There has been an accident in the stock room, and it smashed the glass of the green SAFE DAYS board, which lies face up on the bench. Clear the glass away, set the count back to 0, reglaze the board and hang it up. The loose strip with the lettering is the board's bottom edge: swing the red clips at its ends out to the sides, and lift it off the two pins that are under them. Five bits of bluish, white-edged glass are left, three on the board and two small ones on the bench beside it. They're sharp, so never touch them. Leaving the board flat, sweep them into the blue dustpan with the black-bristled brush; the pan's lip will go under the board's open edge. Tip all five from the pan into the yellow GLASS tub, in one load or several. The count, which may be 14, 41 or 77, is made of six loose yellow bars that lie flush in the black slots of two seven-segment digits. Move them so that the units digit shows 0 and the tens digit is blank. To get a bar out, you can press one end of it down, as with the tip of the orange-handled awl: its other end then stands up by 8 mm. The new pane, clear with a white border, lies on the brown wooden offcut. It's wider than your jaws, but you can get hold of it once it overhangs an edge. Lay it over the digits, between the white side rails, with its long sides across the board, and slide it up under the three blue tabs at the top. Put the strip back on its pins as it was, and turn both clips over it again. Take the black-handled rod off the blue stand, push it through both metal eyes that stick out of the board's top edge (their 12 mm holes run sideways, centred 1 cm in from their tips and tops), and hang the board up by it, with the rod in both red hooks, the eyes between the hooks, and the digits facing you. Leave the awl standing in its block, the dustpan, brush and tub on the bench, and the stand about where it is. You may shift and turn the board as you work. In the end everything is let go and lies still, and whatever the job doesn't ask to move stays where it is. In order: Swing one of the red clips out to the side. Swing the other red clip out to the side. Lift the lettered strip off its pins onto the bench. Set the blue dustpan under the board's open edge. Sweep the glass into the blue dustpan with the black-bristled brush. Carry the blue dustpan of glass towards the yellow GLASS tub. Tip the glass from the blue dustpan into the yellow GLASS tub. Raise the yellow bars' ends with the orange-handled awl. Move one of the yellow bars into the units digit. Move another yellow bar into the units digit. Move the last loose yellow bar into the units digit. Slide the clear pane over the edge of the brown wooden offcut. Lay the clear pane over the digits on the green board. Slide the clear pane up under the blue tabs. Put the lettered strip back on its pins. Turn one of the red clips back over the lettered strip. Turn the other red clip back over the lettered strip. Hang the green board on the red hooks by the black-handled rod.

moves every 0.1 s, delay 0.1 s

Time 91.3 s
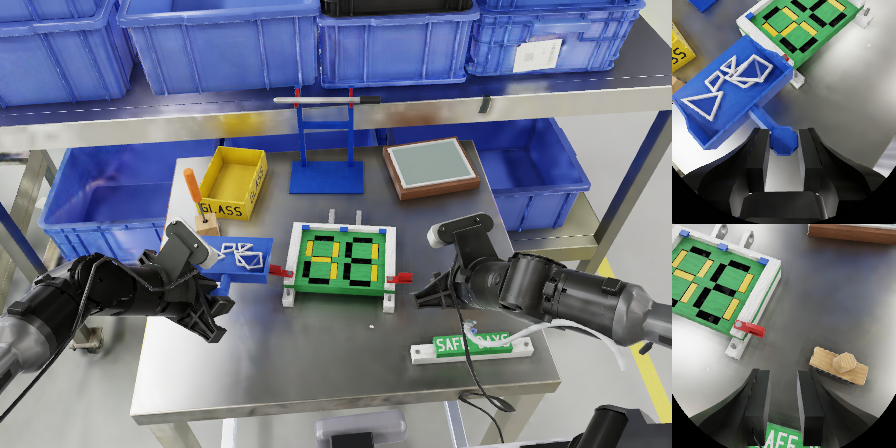C549 R538662362483578560404501471020 L460661357539578549429492570024

R485499496502515499500 L529462550517482493490
R485502494501515499500 L534460549517484492490
R487502495501513499500 L535458545517488491490
R493498501502510498500 L537458546516487492490
